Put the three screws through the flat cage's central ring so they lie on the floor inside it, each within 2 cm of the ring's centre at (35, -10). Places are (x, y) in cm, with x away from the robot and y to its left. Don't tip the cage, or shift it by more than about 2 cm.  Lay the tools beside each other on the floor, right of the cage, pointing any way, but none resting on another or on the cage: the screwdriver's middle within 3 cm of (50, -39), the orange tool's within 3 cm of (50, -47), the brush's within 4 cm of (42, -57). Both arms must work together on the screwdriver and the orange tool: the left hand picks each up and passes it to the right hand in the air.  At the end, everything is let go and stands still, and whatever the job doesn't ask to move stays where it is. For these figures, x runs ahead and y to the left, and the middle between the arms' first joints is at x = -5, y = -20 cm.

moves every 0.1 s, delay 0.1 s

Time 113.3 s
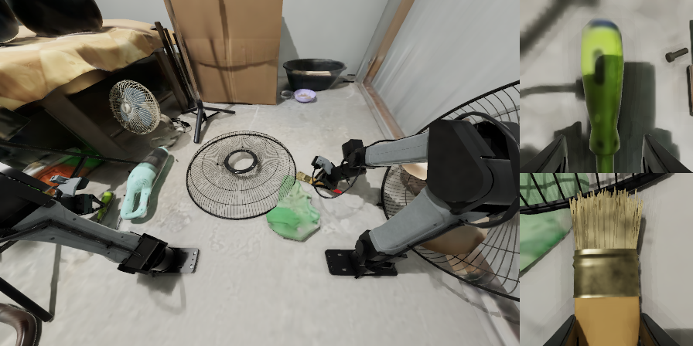C551 R556633344449582526550504587037 L339625310489589544597501522047

R502507496
R502507496
R501507496
R501507496
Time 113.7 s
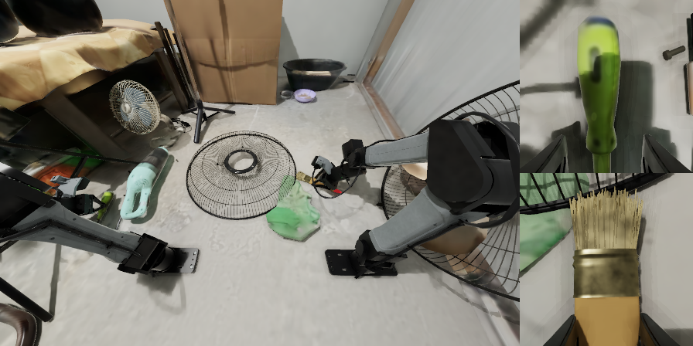C551 R556633344449582526550504587037 L339625310490590543597500522047

R505501497497501499490 L497503500
R510494498497501499490 L495507500500500502500
R515491501497500499490 L494513502
R519487504 L493518504
R526482510 L496519504
R530477512500498499490 L498519503500500501500
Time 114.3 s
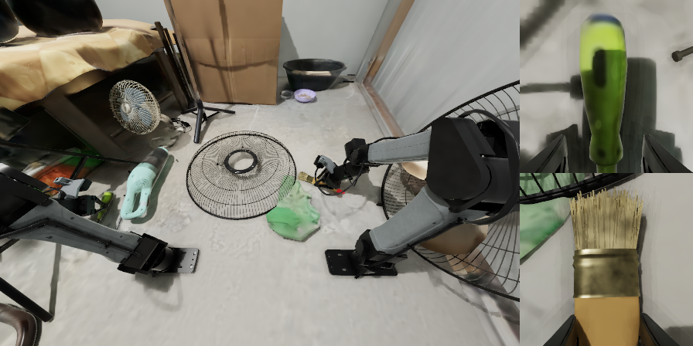C551 R561632344450583523551507585037 L338629311490590543598500522047

R531476520501505499490 L498514503
R529477526502511499490 L496511503
R520483521502511499490 L498508502
R520486527501516499490 L500508502
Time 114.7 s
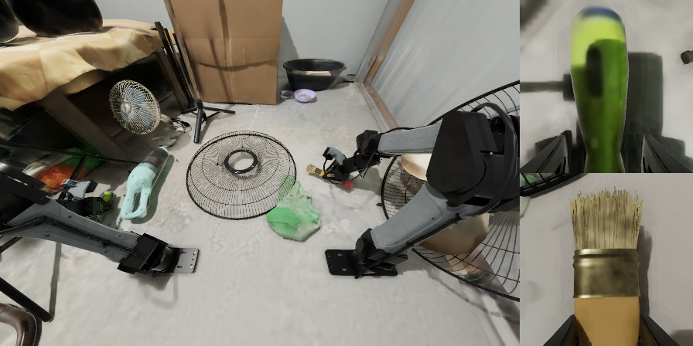C551 R569626351452584528558506582037 L338633312491590544598500521047

R524488535501520499490 L501509502
R521489532501517499490 L501508502
R525488539503520498490 L500506501
R526487542503523498490 L499504499
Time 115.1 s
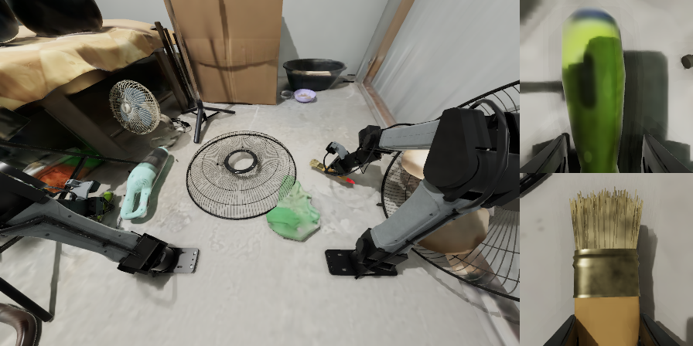C551 R573626357457585532570508571037 L338634313490589544598501520047

R523488537504519498490 L500504498
R525487541505521498490 L500504498499498500460
R528486543505522498490 L500504498499498500460
R525486538505519498490 L500504497499498500472
